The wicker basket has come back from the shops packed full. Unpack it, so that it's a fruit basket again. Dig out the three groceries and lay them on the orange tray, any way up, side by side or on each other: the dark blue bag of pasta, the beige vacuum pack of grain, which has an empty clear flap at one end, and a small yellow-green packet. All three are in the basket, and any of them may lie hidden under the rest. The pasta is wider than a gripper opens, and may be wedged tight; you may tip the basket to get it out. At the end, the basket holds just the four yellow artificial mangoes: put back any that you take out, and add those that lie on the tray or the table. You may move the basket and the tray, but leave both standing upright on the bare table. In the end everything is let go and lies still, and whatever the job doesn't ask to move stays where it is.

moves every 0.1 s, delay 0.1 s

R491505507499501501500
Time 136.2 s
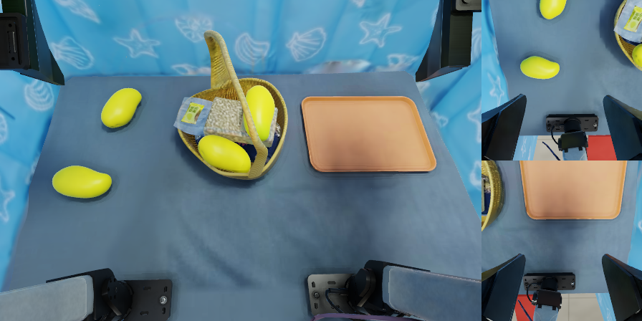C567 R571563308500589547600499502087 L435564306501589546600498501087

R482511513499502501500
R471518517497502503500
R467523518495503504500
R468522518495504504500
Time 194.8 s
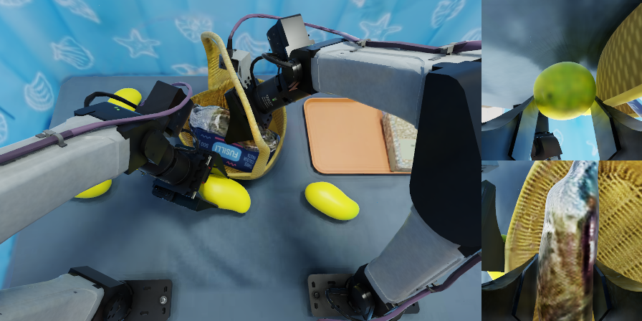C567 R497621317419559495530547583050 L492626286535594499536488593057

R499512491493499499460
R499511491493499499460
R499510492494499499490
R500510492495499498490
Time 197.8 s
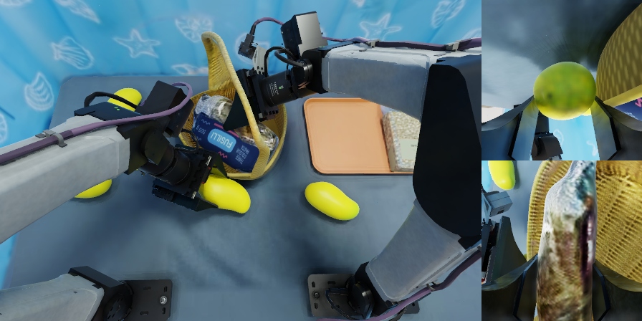C567 R497617321414551502544571554049 L492626286535594499536488593057

R500459509509501508490
R500462508509501507490
R499471508509500506490
R498482507507500504490
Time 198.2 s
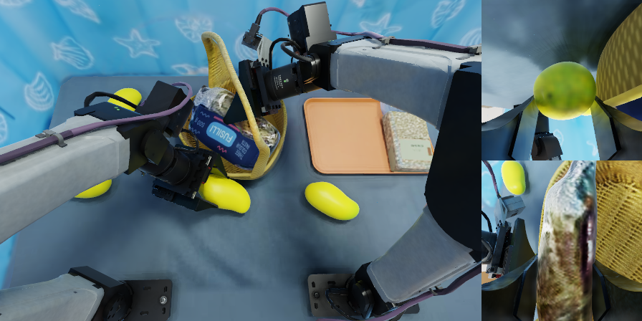C567 R498609321412546505541572556049 L492626286535594499536488593057

R499492506505500502490
R500498505503500500490
R500500504
R500500504
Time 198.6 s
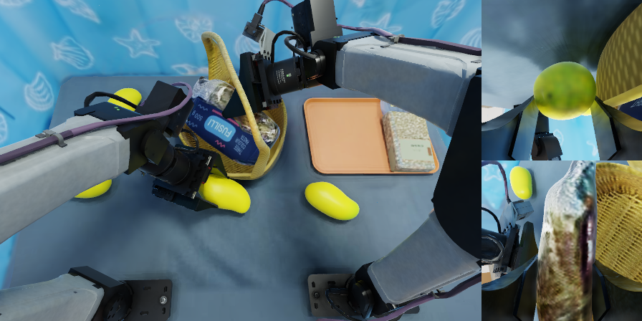C567 R497607322410544506539571558049 L492626286535594499536488593057

R500500504
R500500503
R500500503
R500500503
R500500503
R500500503
R500501502
R500502501
R501503500
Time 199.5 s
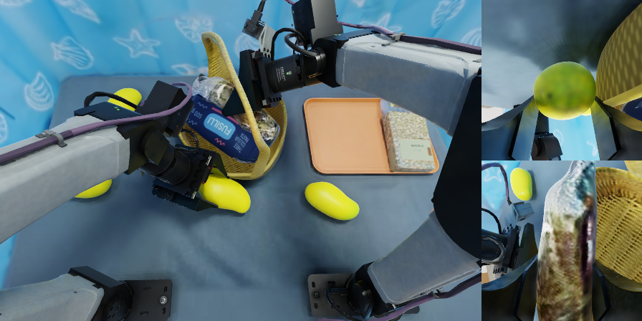C567 R497606323410544506539570559049 L492626286535594499536488593057

R501503500
R507497493494496496490 L497498490498500501490
R513492486488491493490 L493495481496500502490
R520480487485487492490 L491487472495500502490
R526478484481484491490 L488482464493500503490
R533488485483489494490 L486475462490500504490
